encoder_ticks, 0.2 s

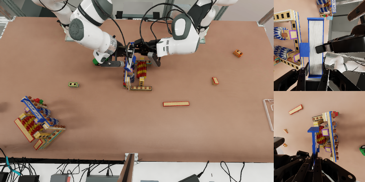R joints 19 14 23 -107 31 122 33, 410 -22 298, -27 46 -84, -22 -88 -41, 7. L joints -6 8 -34 -128 -85 128 31, 356 -4 293, -22 -88 -41, 0 -42 91, 44. Camera 839 24 935, -32 0 -95, -1 100 0
2268,2208,2310,835,2404,3437,2426,7,1976,2142,1659,594,1079,3503,2401,44

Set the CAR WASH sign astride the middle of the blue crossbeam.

2269,2208,2310,836,2402,3437,2429,0,1976,2142,1659,594,1079,3503,2401,4
